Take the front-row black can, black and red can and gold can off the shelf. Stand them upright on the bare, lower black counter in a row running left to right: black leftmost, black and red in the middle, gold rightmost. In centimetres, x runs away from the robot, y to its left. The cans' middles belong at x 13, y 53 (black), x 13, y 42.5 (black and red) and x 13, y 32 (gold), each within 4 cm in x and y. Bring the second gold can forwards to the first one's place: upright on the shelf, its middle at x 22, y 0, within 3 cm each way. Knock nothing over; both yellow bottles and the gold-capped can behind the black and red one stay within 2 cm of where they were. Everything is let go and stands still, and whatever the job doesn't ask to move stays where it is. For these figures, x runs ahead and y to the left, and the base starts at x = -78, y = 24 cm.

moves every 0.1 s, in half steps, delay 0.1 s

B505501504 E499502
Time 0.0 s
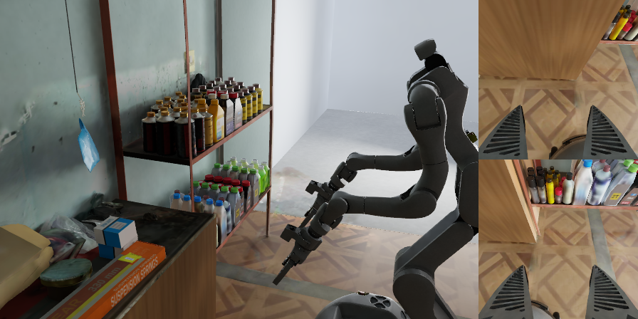C520 R578766729450585518531499595119e687660679 L544767626454588515530500595119e647660572 E500533

B510502508
B515503512
B519504513
B521505514
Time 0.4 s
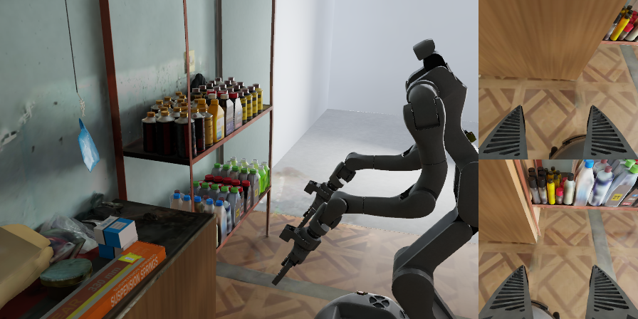C520 R577766729450585517531499595119e686660679 L543767626454588514530500595119e647660572 E500533

B521505514
B521505514
B521505514
B521505514
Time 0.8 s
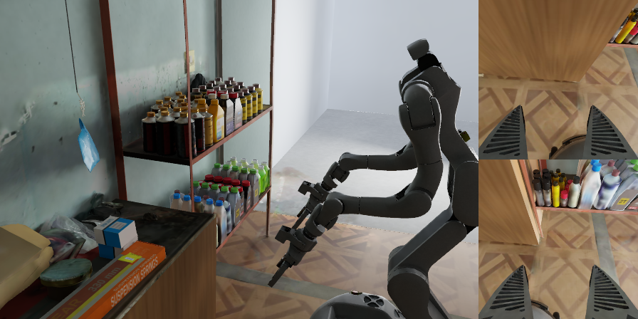C520 R568766727449585516527499596119e679660681 L538767623454588513527500596119e643660573 E500533

B521505514
B522506514
B522506514
B522506514
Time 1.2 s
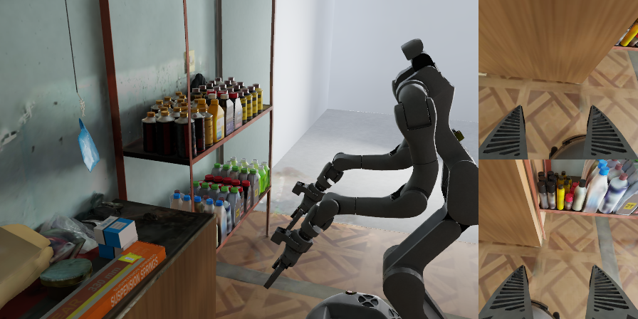C520 R561766725449585514525499597119e673660682 L533767620454588512524500597119e640660573 E500533

B522506514
B522505514
B521505514
B521505514
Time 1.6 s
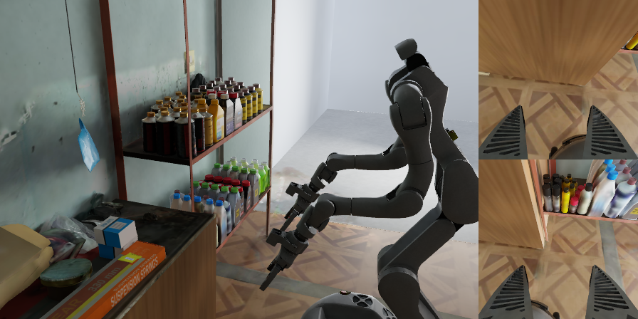C520 R553766723448585513522499598119e667660683 L529767618453588510521500598119e637660573 E500533

B521505514
B521505514
B522505514
B522505514
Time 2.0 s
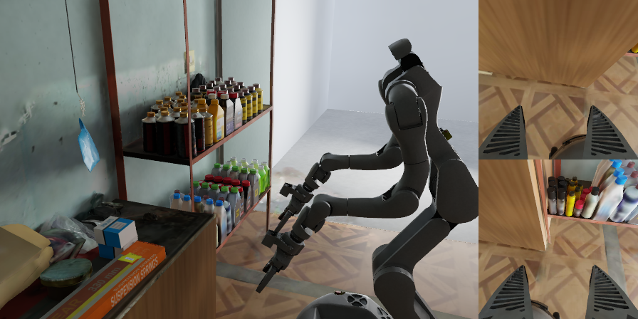C520 R546766721448585511519499598119e661660684 L524767615453588509519500598119e634660573 E500533

B522505514
B522505514
B522506514
B521506514
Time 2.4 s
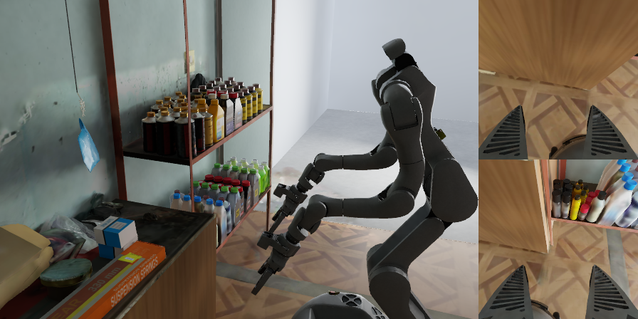C520 R539766718448585510517499599119e654660684 L520767612453588508516500599119e631660573 E500533

B521506514
B521505514
B522505514
B522505514
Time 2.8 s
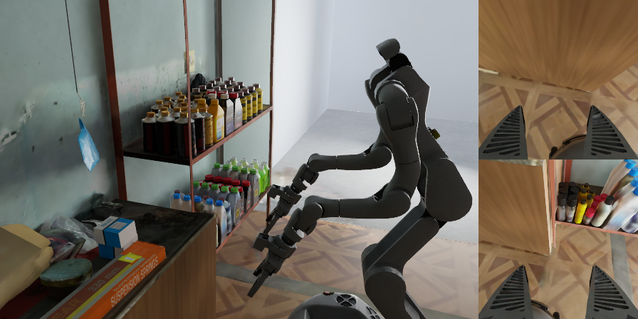C520 R532766716448585509514499599119e649660685 L516767609453588507514500599119e628660573 E500533

B522505514
B522505514
B522505514
B522505514
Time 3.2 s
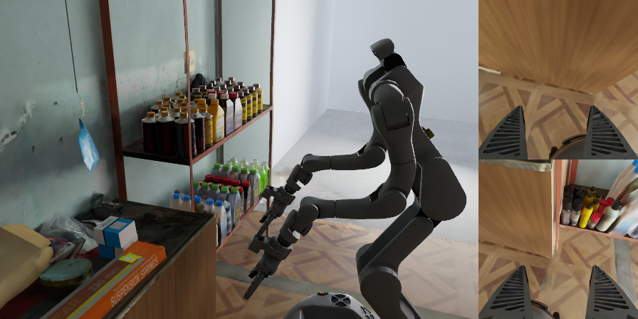C520 R524766713447585507511499599119e642660685 L511767605452588505510500599119e624660573 E500533

B517504510
B512503506
B507502503
hold
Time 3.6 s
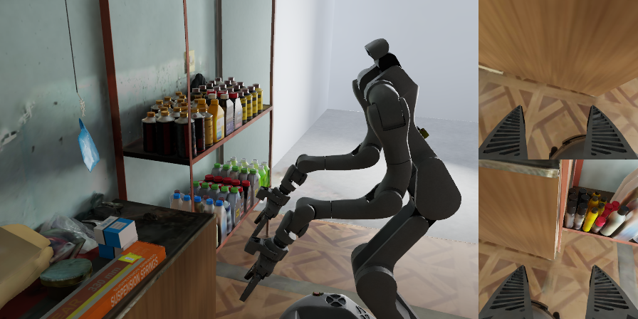C520 R519766711447585506509499600119e637660685 L508767603452588504508500600119e621660572 E500533

hold
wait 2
R492476513501500504500
R485454524501502508500
R480426543502502512490
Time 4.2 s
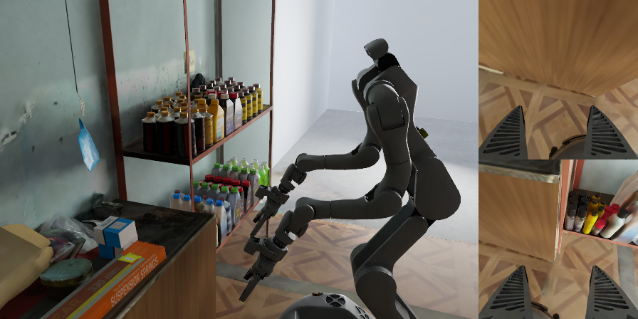C520 R517763712446584506509499600119e637660686 L508767602452588504508500600119e621660572 E500533

R476408550502502514490
R474400560504504516488
R473400558504504518494
R475400558504502518490
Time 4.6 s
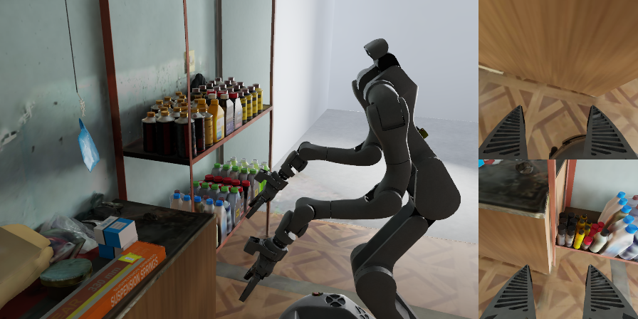C520 R512747721438578509511498599105e640660689 L508767602452588504508500600119e621660572 E500533

R475400556502502516493
R475400558502502516490
R473400558502502516493
R471400558504502518490
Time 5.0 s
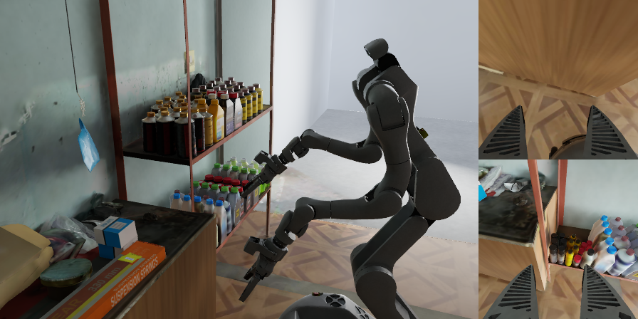C520 R506725735429569512514497599089e641660694 L508767602452588504508500600119e621660572 E500533

R469398559504502518493
R465394559502502518490
R465394559502504518493
R465394557504504518490
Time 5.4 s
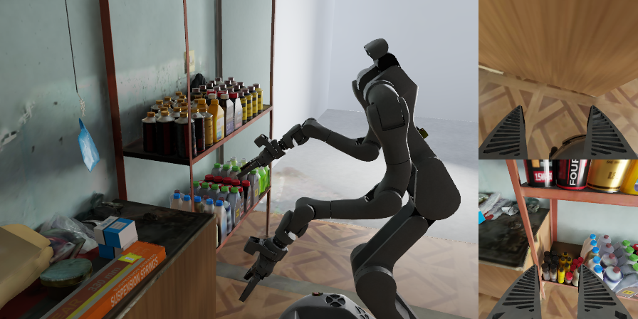C520 R500705747421560515517497599075e639660699 L508767602452588504508500600119e621660572 E500533

R463394557504502518493
R461394558502502518490
R461394558502502518493
R459394556504502518495
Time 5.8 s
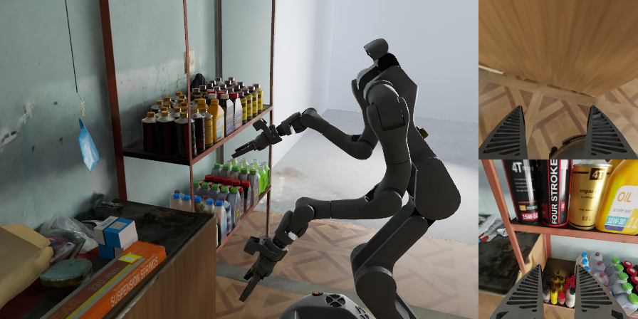C520 R494687758416551518519497598062e633661703 L508767602452588504508500600119e621660572 E500533

R457394556505502520500
R453396555502502518500
R449394555502502518500
R447394554505502520500
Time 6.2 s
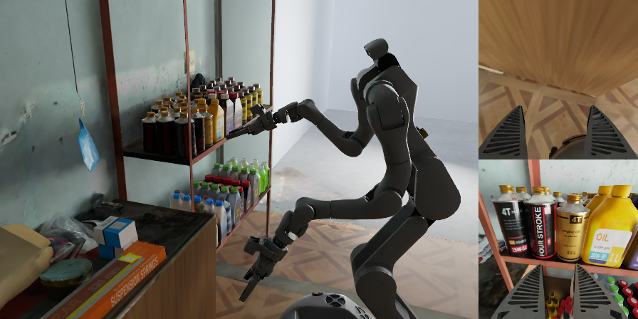C520 R484665771410539521521497598058e622659710 L508767602452588504508500600119e621660572 E500533

R445394554505504520500
R436394549503504520500
R429394546503502520500
R436410535504502516500e441476528
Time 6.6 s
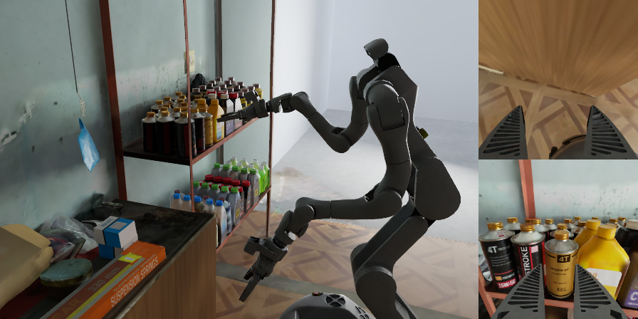C520 R473646781407528524524497597058e611656716 L508767602452588504508500600119e621660572 E500533

R442428522504502514500
R467458510501500508500
R486480504
R496492499
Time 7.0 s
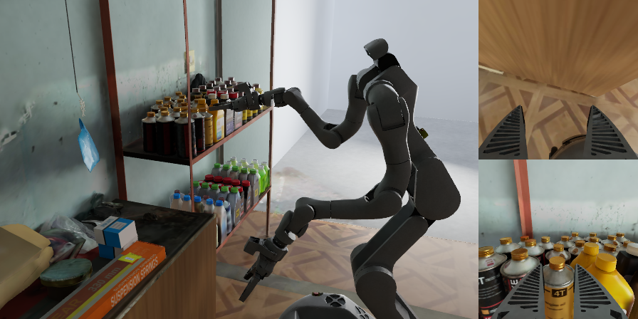C520 R464635785405521525525498597058e603653719 L508767602452588504508500600119e621660572 E500533

R498496498
R498496498
R498496498
hold
hold
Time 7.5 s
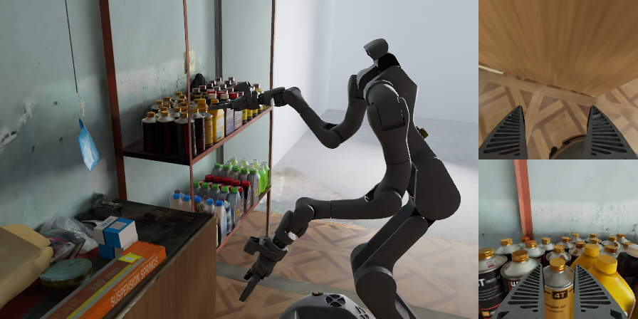C520 R464634785405520525525498597058e602653719 L508767602452588504508500600119e621660572 E500533

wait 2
R488504502
R478506503
R472504504
R471502508
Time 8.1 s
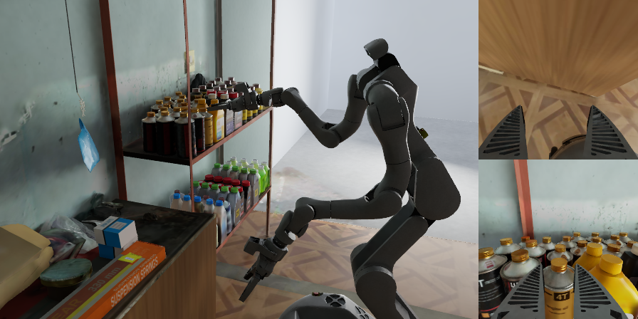C520 R461636785405521524524499597058e600652720 L508767602452588504508500600119e621660572 E500533

R471504510
R473502510
R473502510
R473502508
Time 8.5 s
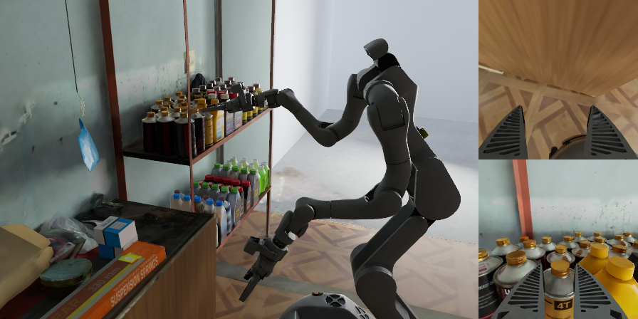C520 R456638786405521524524499597058e597651720 L508767602452588504508500600119e621660572 E500533

R473502510
R473504510
R479500509
R485498508
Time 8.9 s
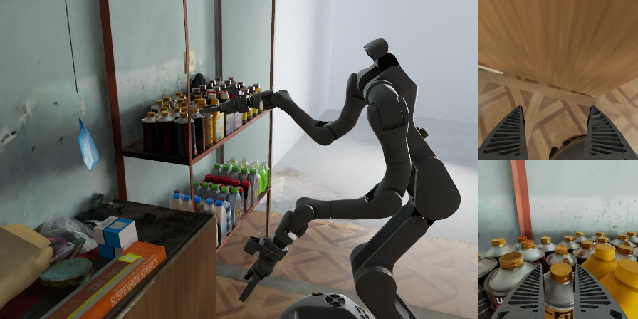C520 R450639787405521524524499597058e594649720 L508767602452588504508500600119e621660572 E500533

R493496507502500502460
R498496502502500502460
R500498500502500500460
R500498500502500500460
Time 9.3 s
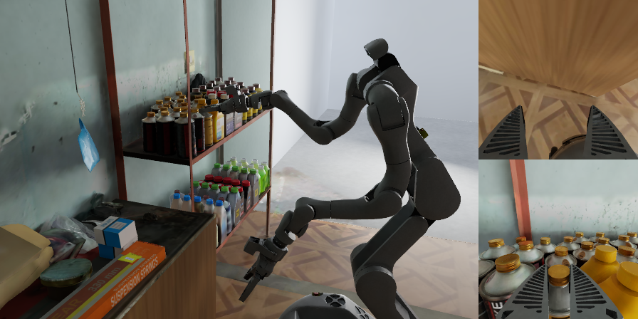C520 R449639788405521524524499597040e593649720 L508767602452588504508500600119e621660572 E500533

R500498500502500500460
R500490500
R500482500
R506462497502498502490
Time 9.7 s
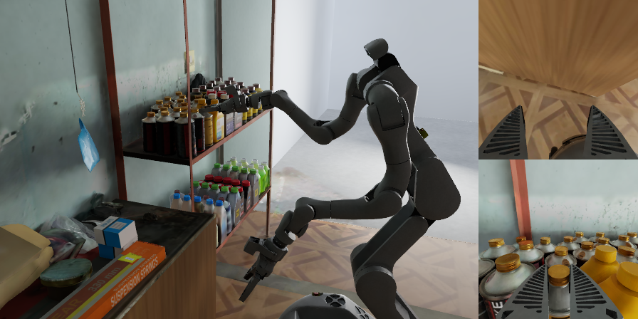C520 R449639788405521524524498597040e593649721 L508767602452588504508500600119e621660572 E500533

R513440492502496502490
R543422478501490504490
R572416464501488504490
R588428460502486502490
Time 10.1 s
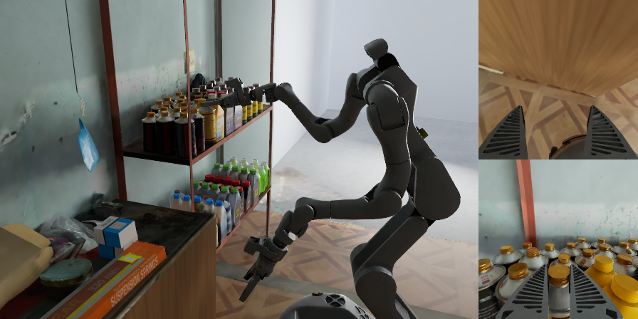C520 R455629784404521519520498598040e594648724 L507767602452588504508500600119e621660572 E500533

R591436460502486500490
R594436465502486500490
R594436465502486500490
R581446475502488502490
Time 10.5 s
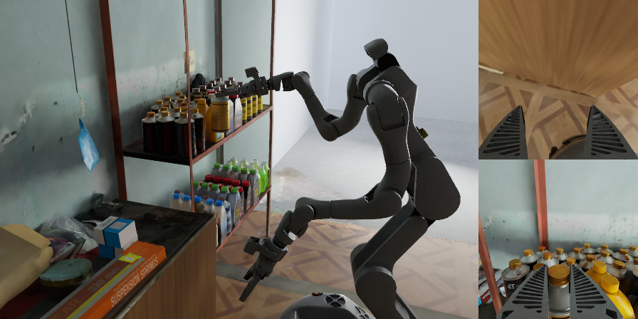C520 R474616776403521509509499600040e602648731 L507767602452588504508500600119e621660572 E500533

R568456479502490502490
R537476487
R511490494e512494515
R502494498e509496509
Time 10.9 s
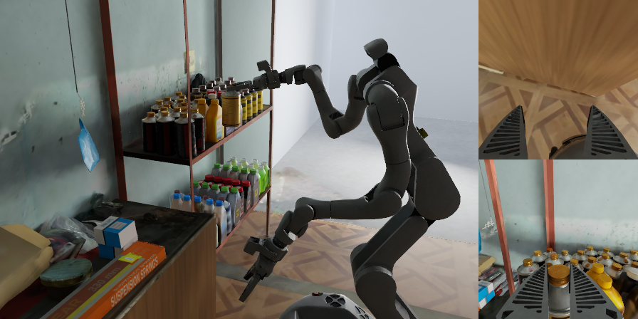C520 R485609773402520504504498600040e606646736 L507767602452588504508500600119e621660572 E500533

R503492506
R503490508
R501490504
R500494502
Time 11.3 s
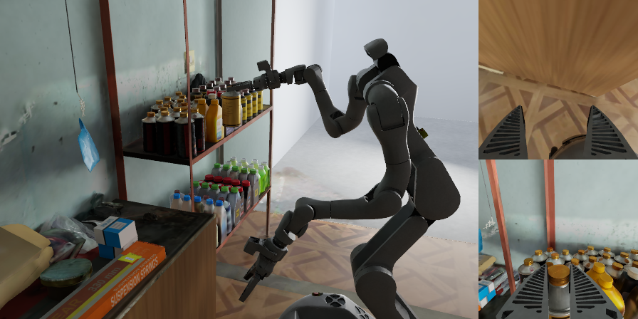C520 R485609772402521504504498600040e607646737 L507767602452588504508500600119e621660572 E500533

R500496502
hold
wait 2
R491512493e499504492
R464550469498496498490e500520470
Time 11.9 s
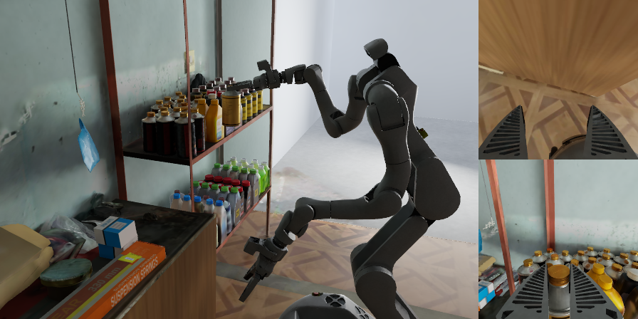C520 R485609773402520504504498600040e607647735 L507767602452588504508500600119e621660572 E500533

R430604427495488495490e500536437
R408642381495484493490e504546411
R401656334497478494490e514550389
R412652292498474498490e520544376
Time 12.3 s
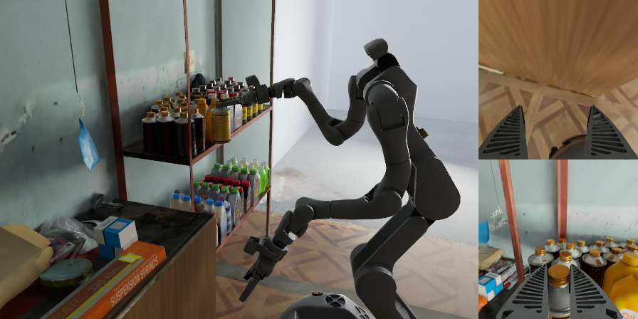C520 R472626759403523498497498600040e607652726 L507767602452588504508500600119e621660572 E500533

R431628267498472502490e526534374
R451596264497472504490e525522386
R471558300499476506490e522510410
R487528371499486506490e515504444
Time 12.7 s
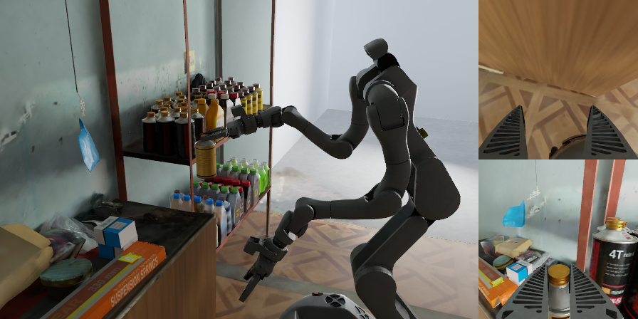C520 R457654709405522477476498597040e612659702 L507767602452588504508500600119e621660572 E500533

R497508446498494502490e507500475
R498502488
R499500496
R499498496
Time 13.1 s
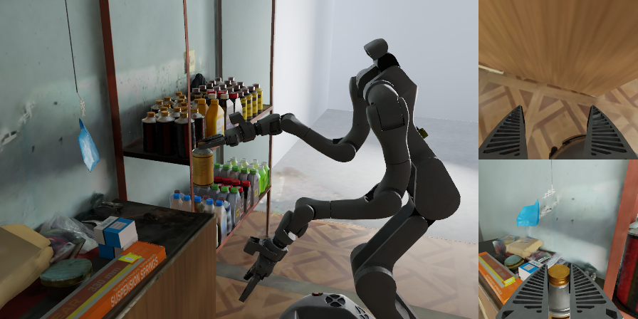C520 R456657698406520473472498596040e614660696 L507767602452588504508500600119e621660572 E500533

R499498496
R499498496
R499498496
R499498496
hold
R496506501500502500490e501500496
R481526507500506500490e499500492
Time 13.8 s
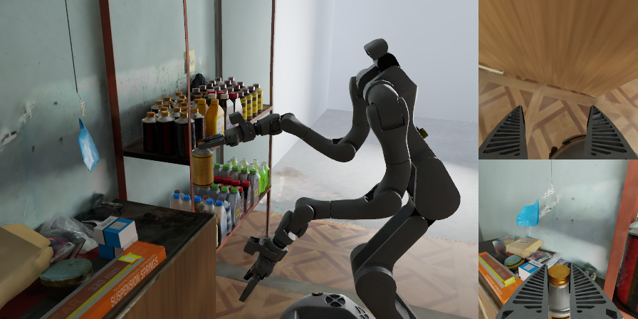C520 R456657698406521473472498596040e613660695 L507767602452588504508500600119e621660572 E500533

R464550517500512502490e494498487
R450574521500516502490e492498483
R448592519500518502490e487496479
R454604516500520500490e485494476
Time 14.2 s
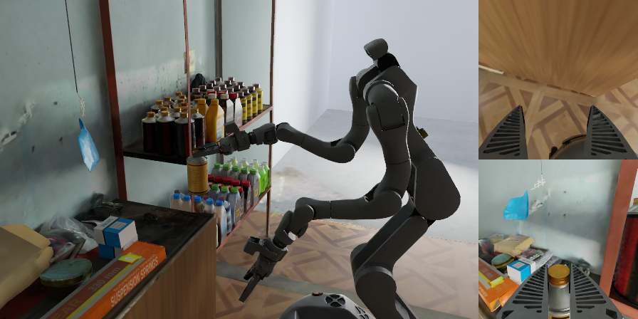C520 R448669702404521482481498598040e612659692 L507767602452588504508500600119e621660572 E500533

R461606511500522500490e485494476
R472604504500520502490e485494476
R486594498498518502490e487494478
R495580495500516502490e489494479
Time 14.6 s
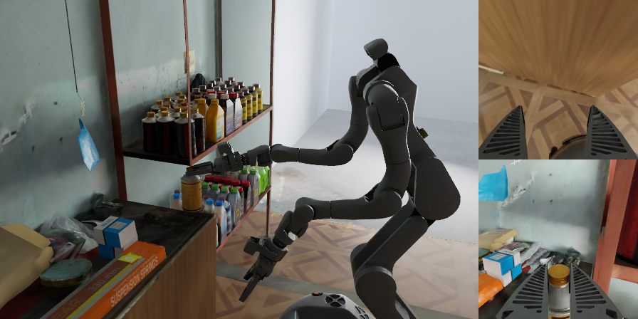C520 R441689705402521495494498600040e610658688 L507767602452588504508500600119e621660572 E500533

R501558492500512502490e492496485
R501530494500506502490e495496491
R500508498e497498496
hold
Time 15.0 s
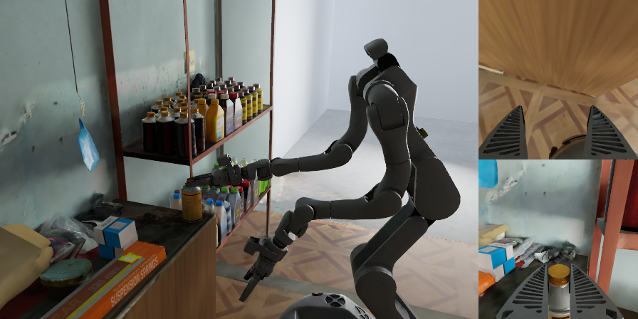C520 R440702704402520503503498600040e608657685 L507767602452588504508500600119e621660572 E500533

hold
hold
hold
R502500500500500500517
R502500500500500500517
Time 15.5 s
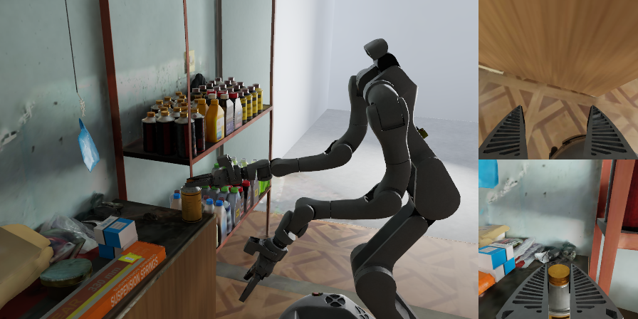C520 R440702704402520503503498600040e608657685 L507767602452588504508500600119e621660572 E500533

R502500500500500498516
hold
R502508500
R502508500
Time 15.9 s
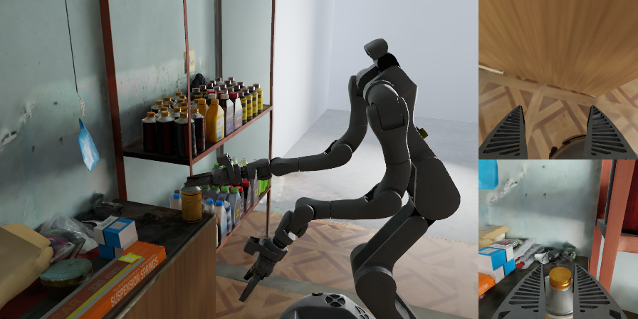C520 R440701704402520503503498600055e608657685 L507767602452588504508500600119e621660572 E500533

R502506500
R520484501
R541466503500502500500
R565446518
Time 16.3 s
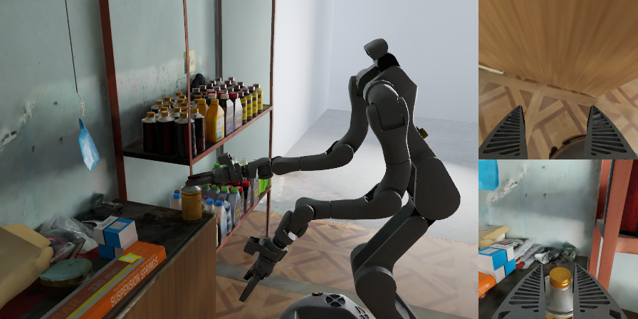C520 R442699704402520504503498600055e611658685 L507767602452588504508500600119e621660572 E500533

R579436532500504498500
R579430550
R572430555500502498500
R561428567500504500500
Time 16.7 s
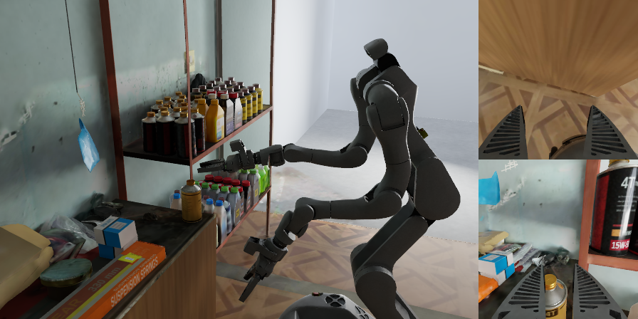C520 R456684711402520506505498600055e624660685 L507767602452588504508500600119e621660572 E500533

R554426570
R542426575
R534424576500502500500
R522422578
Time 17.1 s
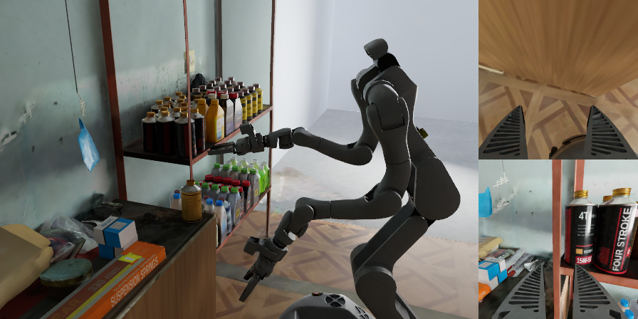C520 R466669727402520508508498600055e629661691 L507767602452588504508500600119e621660572 E500533

R514418579500502500500
R501412583
R490410580500502502500
R476410580
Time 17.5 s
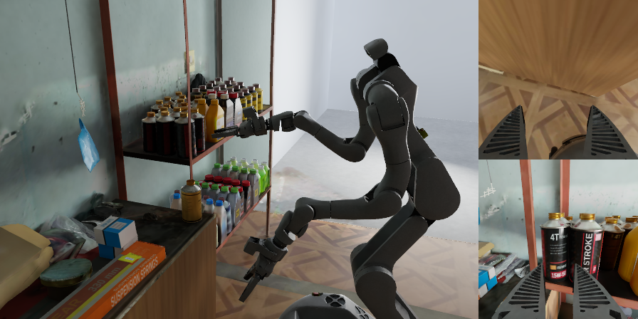C520 R469655745403521510510498599055e623660700 L507767602452588504508500600119e621660572 E500533

R466408575500502502500
R451408569
R437406559500502502500
R437418541
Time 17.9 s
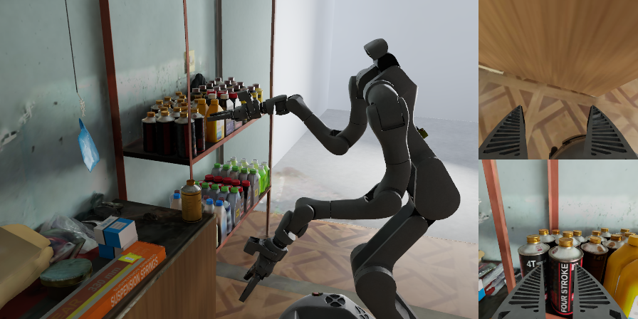C520 R461639759403521512512498599055e607657711 L507767602452588504508500600119e621660572 E500533

R442430522
R467460506
R488480502
R498496498
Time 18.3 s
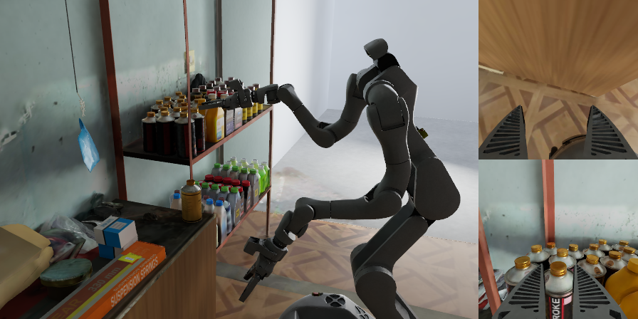C520 R453629764403520513513498599055e595651717 L507767602452588504508500600119e621660572 E500533

R497498496
R497498496
R497498496
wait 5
R492504499
R484510500
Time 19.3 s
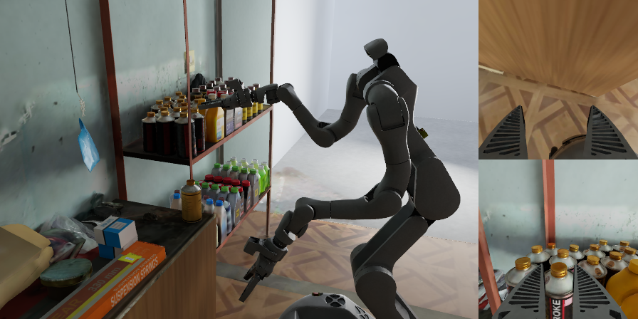C520 R452629764403521512512498599055e594651717 L507767602452588504508500600119e621660572 E500533

R480508503
R480506505
R481504507
R478504505
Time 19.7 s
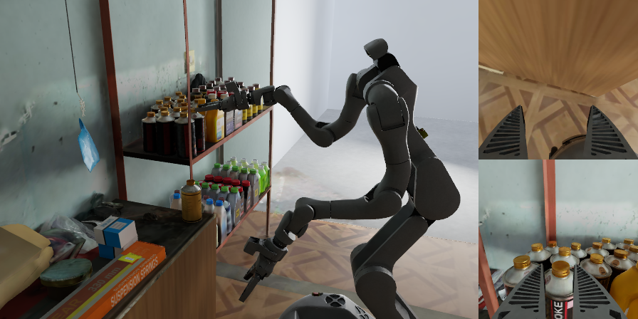C520 R449632764403521512512498599055e593650716 L507767602452588504508500600119e621660572 E500533

R478504505
R478504505
R477504507
R477502507
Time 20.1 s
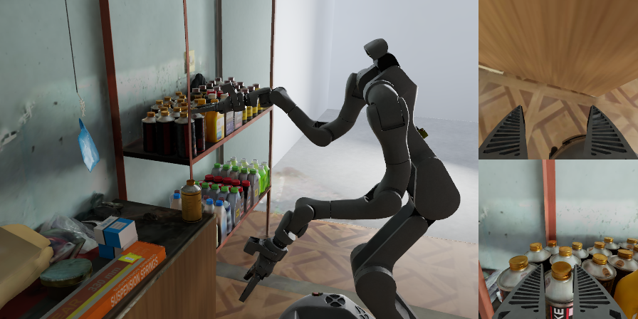C520 R445634764403521512512498599055e591649716 L507767602452588504508500600119e621660572 E500533

R483500506
R489496506
R495496505502502500460
R498494502502502500460
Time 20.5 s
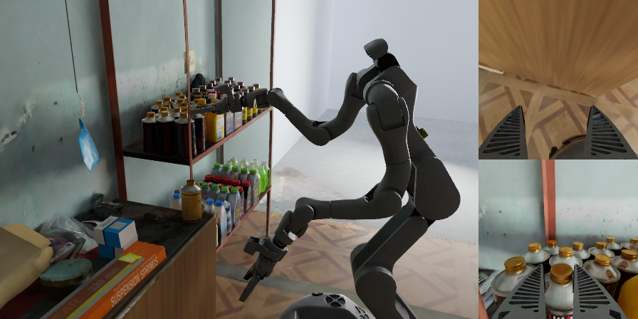C520 R441635765403521512512498599047e589648716 L507767602452588504508500600119e621660572 E500533

R500496500500502502460
R500496500500500502460
R500496500500500502460
R500488500
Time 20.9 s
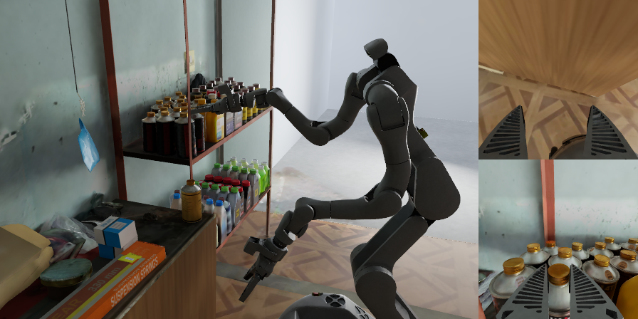C520 R440635765403521513513498599040e589648716 L507767602452588504508500600119e621660572 E500533

R500480502
R510460499
R518440496502498502490
R546418484503496504490
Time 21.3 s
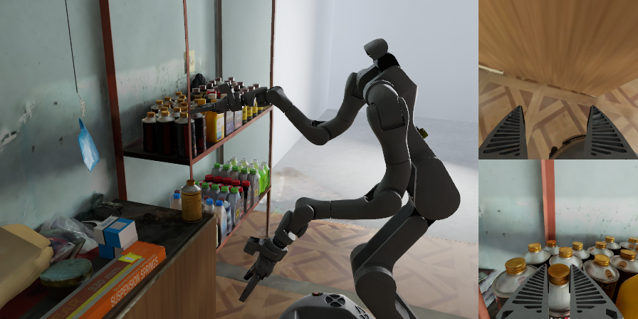C520 R442633764403523513513498599040e588648716 L507767602452588504508500600119e621660572 E500533

R575412474501494504490
R588418460501494504490
R589428454502494502490
R588430448502494502490
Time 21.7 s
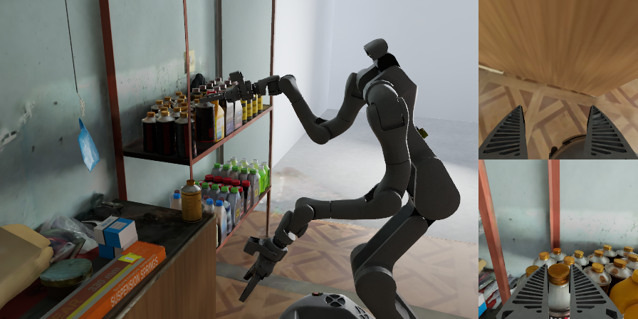C520 R454620759403522510510498600040e590648719 L507767602452588504508500600119e621660572 E500533

R588430448500494502490
R575440458
R578442464502498500490e561464609
R565450471e549470582
